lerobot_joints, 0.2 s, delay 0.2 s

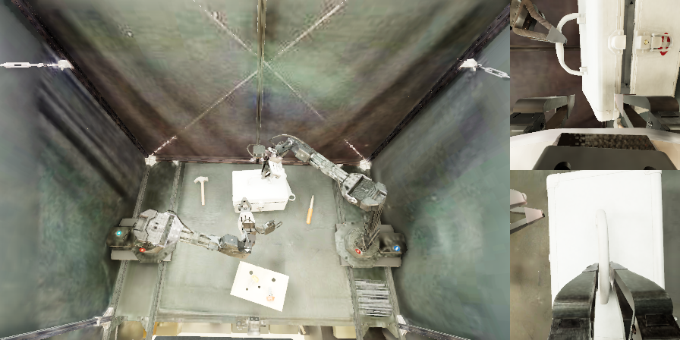R joints -44 21 -16 36 76 -50, 252 -22 214, -30 50 -81, 95 9 -29, 10. L joints -10 22 6 65 88 -31, 131 52 190, 93 3 -38, -38 -1 -93, 55. Camera -175 8 1137, 44 0 -90, 2 -100 1
{"right_j1.pos": -43.8, "right_j2.pos": 20.7, "right_j3.pos": -15.9, "right_j4.pos": 35.7, "right_j5.pos": 76.0, "right_j6.pos": -50.1, "right_grip.pos": 19, "left_j1.pos": -9.6, "left_j2.pos": 22.5, "left_j3.pos": 5.8, "left_j4.pos": 64.8, "left_j5.pos": 88.2, "left_j6.pos": -31.0, "left_grip.pos": 100}

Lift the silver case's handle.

{"right_j1.pos": -44.7, "right_j2.pos": 20.6, "right_j3.pos": -17.7, "right_j4.pos": 36.3, "right_j5.pos": 76.3, "right_j6.pos": -50.4, "right_grip.pos": 0, "left_j1.pos": -9.6, "left_j2.pos": 22.5, "left_j3.pos": 5.8, "left_j4.pos": 64.8, "left_j5.pos": 88.2, "left_j6.pos": -31.0, "left_grip.pos": 100}
